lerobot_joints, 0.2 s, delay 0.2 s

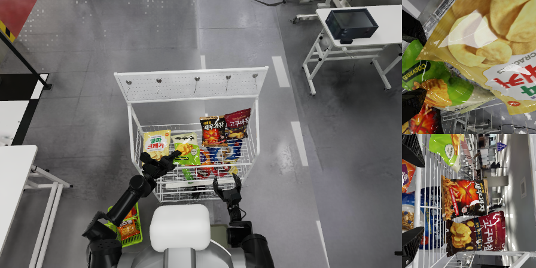R joints 22 0 0 -98 -4 -14 10, 447 -202 61, 99 15 -8, 14 -99 -6, 94. L joints -26 31 -39 -91 131 3 43, 549 52 36, 53 -48 -70, 58 -39 72, 65. Camera 38 -48 1269, 48 -2 -88, -4 -100 1
{"right_j1.pos": 21.8, "right_j2.pos": -0.2, "right_j3.pos": 0.0, "right_j4.pos": -98.1, "right_j5.pos": -3.8, "right_j6.pos": -13.9, "right_j7.pos": 9.9, "right_grip.pos": 100, "left_j1.pos": -26.4, "left_j2.pos": 30.5, "left_j3.pos": -39.3, "left_j4.pos": -91.5, "left_j5.pos": 130.8, "left_j6.pos": 2.7, "left_j7.pos": 43.1, "left_grip.pos": 69}

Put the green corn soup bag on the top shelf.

{"right_j1.pos": 21.8, "right_j2.pos": -0.2, "right_j3.pos": 0.0, "right_j4.pos": -98.1, "right_j5.pos": -3.8, "right_j6.pos": -13.9, "right_j7.pos": 9.9, "right_grip.pos": 100, "left_j1.pos": -26.7, "left_j2.pos": 30.1, "left_j3.pos": -39.5, "left_j4.pos": -90.9, "left_j5.pos": 130.9, "left_j6.pos": 3.1, "left_j7.pos": 42.8, "left_grip.pos": 43}
